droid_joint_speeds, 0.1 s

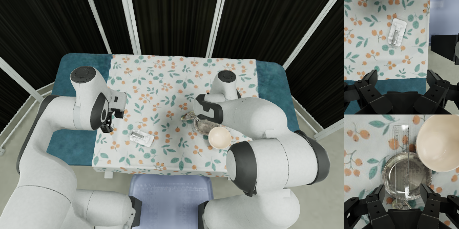R joints -1 5 7 -140 -1 145 70, 481 -191 119, 0 1 -100, -95 30 0, 60. L joints 0 -41 0 -153 0 113 46, 335 250 307, 2 -1 -100, -100 2 -2, 85. Camera -21 -13 1144, 43 2 -90, 6 -100 0

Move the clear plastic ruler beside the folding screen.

[-0.02, 0.00, 0.01, 0.01, -0.01, -0.01, 0.01, 0.29, 0.00, 0.00, 0.00, 0.00, 0.00, 0.00, 0.00, 0.00]
